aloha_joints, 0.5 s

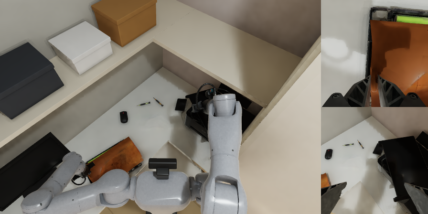R joints -68 96 81 -112 158 52 32, 356 -193 545, 56 10 -82, 15 -99 -2, 82. L joints 32 24 9 -116 -142 34 40, 151 466 61, 0 0 -100, 66 -75 0, 9. Camera -179 7 1339, 56 1 -83, 1 -100 0
[0.552, 0.423, 0.154, -2.023, -2.470, 0.592, 0.699, 0.11, -1.186, 1.682, 1.416, -1.963, 2.761, 0.899, 0.556, 0.99]

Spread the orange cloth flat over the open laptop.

[0.607, 0.425, 0.151, -1.984, -2.422, 0.588, 0.615, 0.00, -1.186, 1.682, 1.416, -1.963, 2.761, 0.899, 0.556, 0.99]
